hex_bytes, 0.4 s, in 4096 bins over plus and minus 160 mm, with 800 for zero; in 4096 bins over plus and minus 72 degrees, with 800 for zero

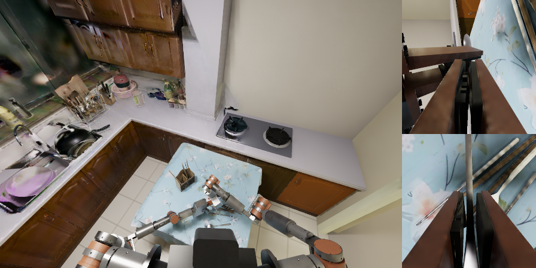R 113 1206 490, 30 94 15, 46 0 -89, 8. L 72 1200 469, 87 21 45, -19 98 -9, 2. Camera 1318, 0 72 69, 100 0 0

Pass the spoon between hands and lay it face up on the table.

8057FE8027FF8047FEFFF8287FE8027FF80A7F1C6B
